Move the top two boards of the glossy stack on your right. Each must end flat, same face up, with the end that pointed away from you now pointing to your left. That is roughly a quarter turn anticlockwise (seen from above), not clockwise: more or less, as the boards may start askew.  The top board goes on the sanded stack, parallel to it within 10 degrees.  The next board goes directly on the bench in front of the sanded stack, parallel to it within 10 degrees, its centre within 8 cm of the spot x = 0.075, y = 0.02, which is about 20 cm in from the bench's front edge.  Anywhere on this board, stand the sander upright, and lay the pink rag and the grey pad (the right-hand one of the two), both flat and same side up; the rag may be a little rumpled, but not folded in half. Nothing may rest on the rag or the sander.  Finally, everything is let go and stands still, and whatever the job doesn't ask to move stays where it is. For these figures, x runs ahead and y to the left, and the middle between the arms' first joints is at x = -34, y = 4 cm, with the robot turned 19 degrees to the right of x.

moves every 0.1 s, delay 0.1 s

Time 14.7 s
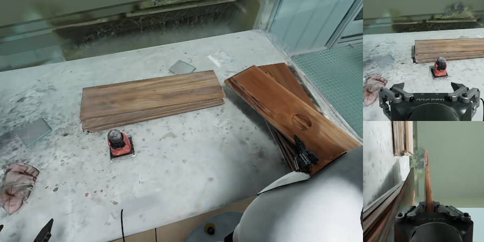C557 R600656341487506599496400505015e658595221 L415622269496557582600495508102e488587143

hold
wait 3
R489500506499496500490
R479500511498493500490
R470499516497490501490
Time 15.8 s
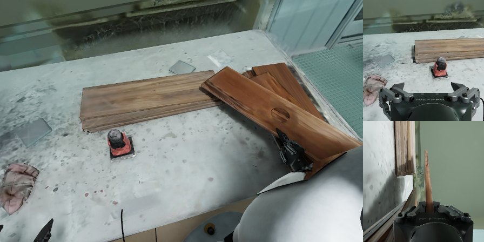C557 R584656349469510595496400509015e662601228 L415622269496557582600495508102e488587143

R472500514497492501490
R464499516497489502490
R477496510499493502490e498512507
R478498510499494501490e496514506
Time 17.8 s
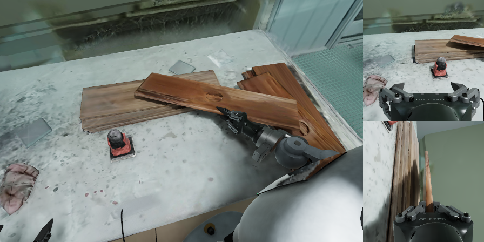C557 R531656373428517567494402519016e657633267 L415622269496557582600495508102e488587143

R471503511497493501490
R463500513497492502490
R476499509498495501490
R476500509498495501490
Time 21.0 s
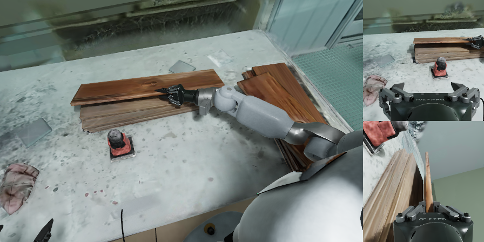C557 R468663399405518525488404526016e612646320 L415622269496557582600495508102e488587143

R498509497
R498507497
R498505496
R498505496
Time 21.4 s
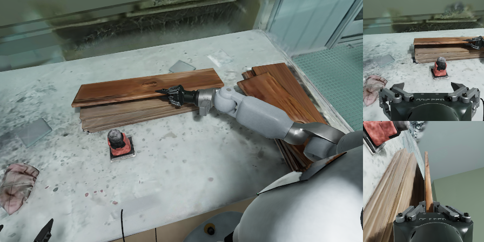C557 R468664399405518525488404527015e612646320 L415622269496557582600495508102e488587143

R498504496
R498504497
R499503497
R499503497
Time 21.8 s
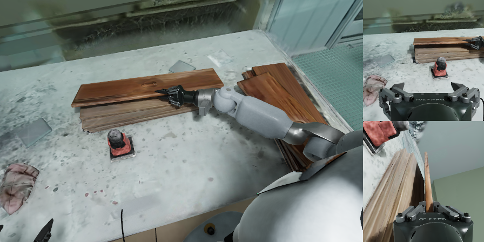C557 R467664399405519524488405528015e611646321 L415622269496557582600495508102e488587143

R500503497
R500503498
R500502498
R500502498
R500502498
R500502498
R500502499
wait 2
R500502500496500499540
R500504501493500499540
R499500506488502499540
R500496513484502499534
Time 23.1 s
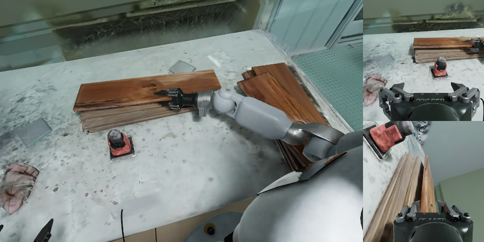C557 R467669396405525520484408536047e610646321 L415622269496557582600495508102e488587143

R500492516484503499521
R501494518484503499512
R501496516483503499500e493492515
R503503515483503497500e494491516
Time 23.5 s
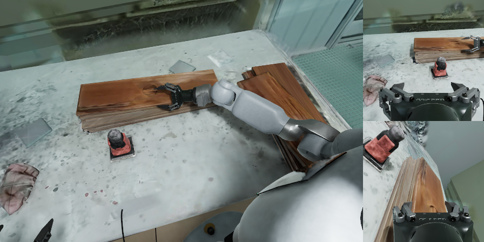C557 R465670398406532512481422560074e606645324 L415622269496557582600495508102e488587143

R503507513484502496500
R503507512483502496500
R504504505487503498500
R505500499492503499500
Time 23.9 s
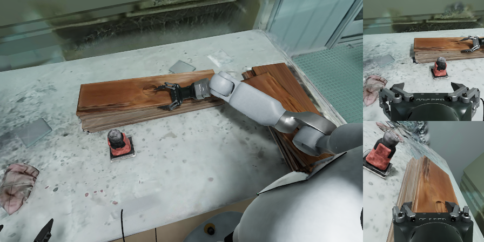C557 R466674398408539505477437574075e604642328 L415622269496557582600495508102e488587143

R505500492495502500500e511501498
R505497492e514501497
R507488490
R507477487
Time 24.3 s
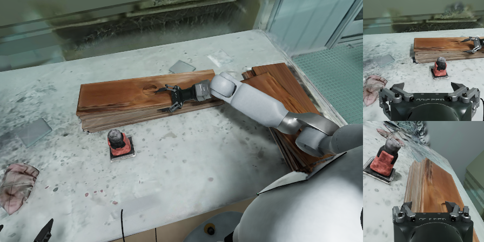C557 R467674393408540503477442578075e606643327 L415622269496557582600495508102e488587143

R505471491
R505474497
R505485503
R504493507
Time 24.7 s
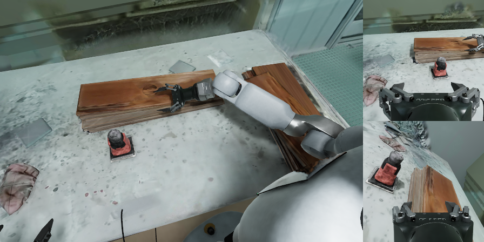C557 R468665387408540502477442578075e610644325 L415622269496557582600495508102e488587143

R504499508
R503499509
R503499509
R503499509
R503499507
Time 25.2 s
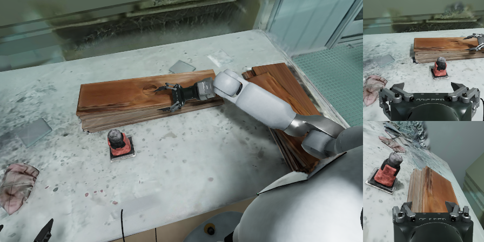C557 R468665387408540503477442578075e611644325 L415622269496557582600495508102e488587143

R502500504
R501500503
hold
hold
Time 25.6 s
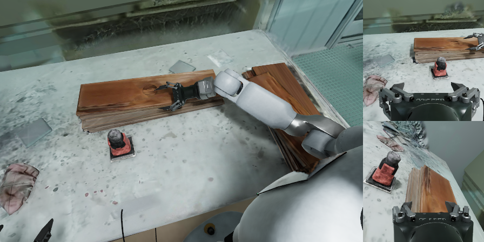C557 R469664389408540504478442578075e611643325 L415622269496557582600495508102e488587143

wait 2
R495500493497499499515
R490500487494497498515
R481498477489494497511
R475499471486493497500
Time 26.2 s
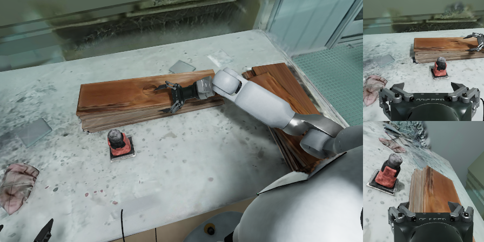C557 R467665385409542499475448582087e608643326 L415622269496557582600495508102e488587143

R481498480491495498500
R482500479490495498500e485493511
R479500474487493497500e481491514
R483501479491494497500
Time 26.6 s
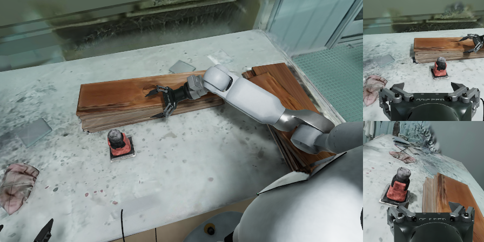C557 R459665376411544485467463587089e601641329 L415622269496557582600495508102e488587143

R482500480490495498500
R481501475488494497500
R482500479491495498500e483490511
R485499483492495498500e487489513
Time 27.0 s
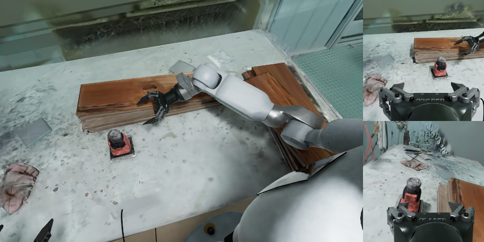C557 R452665366414543471459478589089e593639332 L415622269496557582600495508102e488587143

R489503485492495497500
R488501485493496497500
R488501486494497498500
R491500489495497499500e493492509
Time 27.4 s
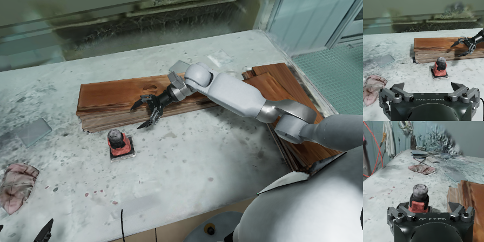C557 R447666361418542462454489588089e588636336 L415622269496557582600495508102e488587143

R493501491496498499500e497491510
R496502494498498498500
R497502494
R496500494498498500500
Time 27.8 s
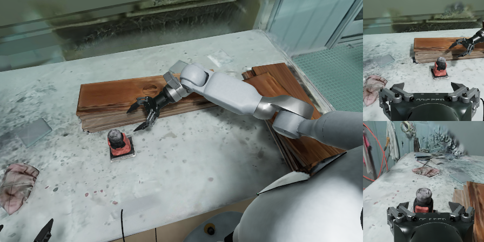C557 R445666358419541458452495587089e586633338 L415622269496557582600495508102e488587143

R495500492498498500500e497493507
R495500494498498499500e498492509
R498502495
R499501498
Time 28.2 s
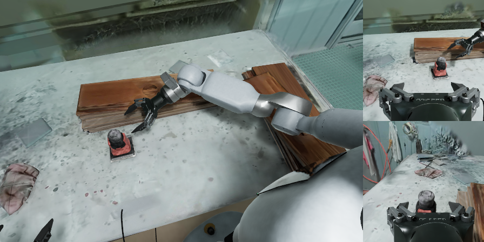C557 R443666355420540455450497587089e584631340 L415622269496557582600495508102e488587143

R499501497
R499501497
R499500497
R499500497
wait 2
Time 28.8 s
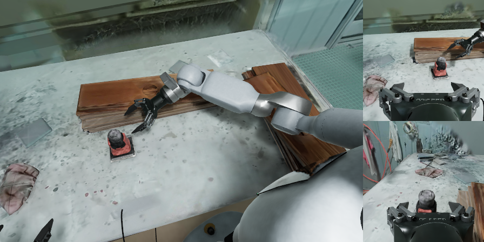C557 R443666355420540455450498586089e584631340 L415622269496557582600495508102e488587143

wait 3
R496502498
R493504497
R488508494499500500500
R484512493
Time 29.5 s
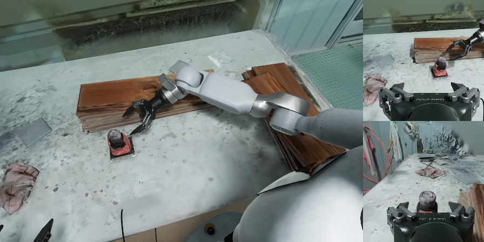C557 R441667354420540454449498586089e582631340 L415622269496557582600495508102e488587143

R482513491e488494502
R484512492e490493504
R491510496
R492508496
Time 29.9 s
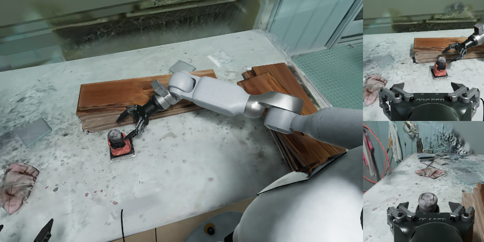C557 R434671350420540454449498586089e577629340 L415622269496557582600495508102e488587143

R492506497
R492505496e496495503
R494505498e498494505
R496506499
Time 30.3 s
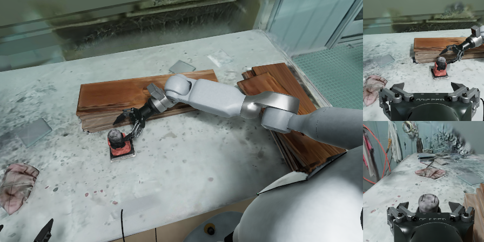C557 R431673348420539454449498586089e574628340 L415622269496557582600495508102e488587143

R497505500
R496503498
R496503499
R496503499e500494506
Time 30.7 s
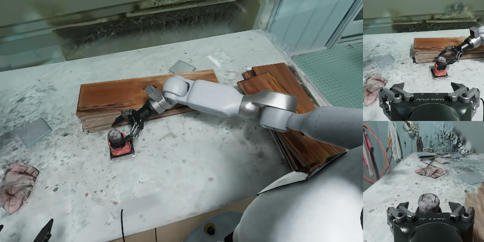C557 R429674348421540454449498586089e573627340 L415622269496557582600495508102e488587143

R497503499e501493507
R501504501
R502503504
R501501503
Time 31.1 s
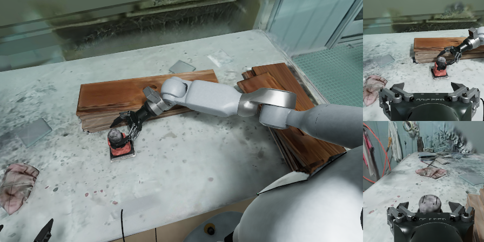C557 R428675346421540454449498586089e572625341 L415622269496557582600495508102e488587143

R501501502
R501501502
R501501502
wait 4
R500500500500501500460
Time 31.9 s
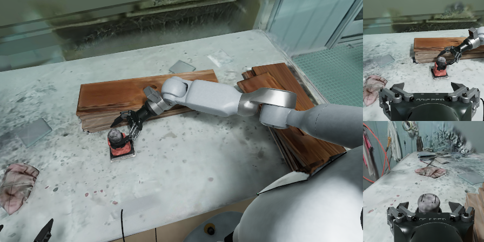C557 R428675347421540454449498586089e572625341 L415622269496557582600495508102e488587143

R500500500500501500460
R500500499500500500460
R500500499500500500460
R500500499500500500460
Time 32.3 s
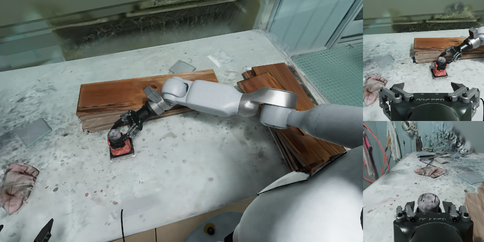C557 R429675347420540455450498587063e573625342 L415622269496557582600495508102e488587143

R499499500500500500460
R500500500
R500500500
R500496500
R500493500
R500480499
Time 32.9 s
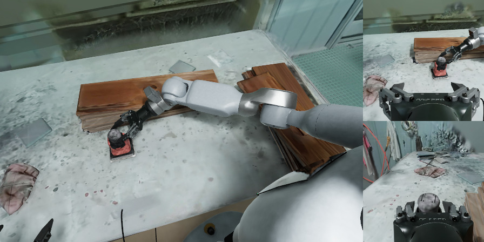C557 R429675347420540455450499587063e573625342 L415622269496557582600495508102e488587143

R499466500
R498451507500503503490
R497438514500505505490e517487517
R499435523500508505490e520486518
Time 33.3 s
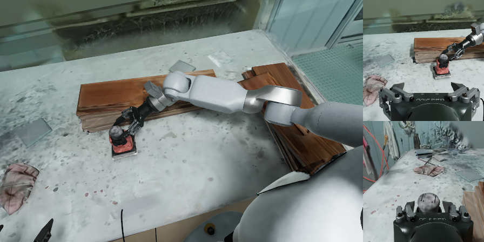C557 R431668350420543458454501589063e577624344 L415622269496557582600495508102e488587143

R503441528502509503490
R505444529501510503490
R504440529501510504490
R501446523501508505490
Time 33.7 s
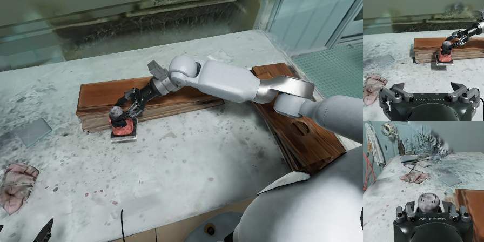C557 R434652362415544470467500595063e585621349 L415622269496557582600495508102e488587143

R500454516501506505490
R498469506500502504490e505490508
R497478501500500504490e503491507
R496484499501499503490
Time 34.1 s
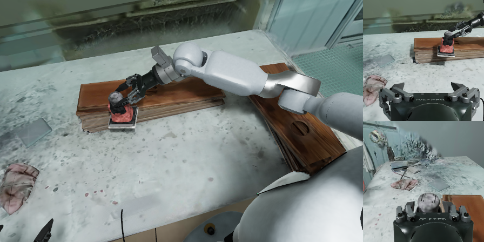C557 R436642368412542477475500597063e588619351 L415622269496557582600495508102e488587143

R497486500
R496485499500499503490
R496484499500499503490
R497488500
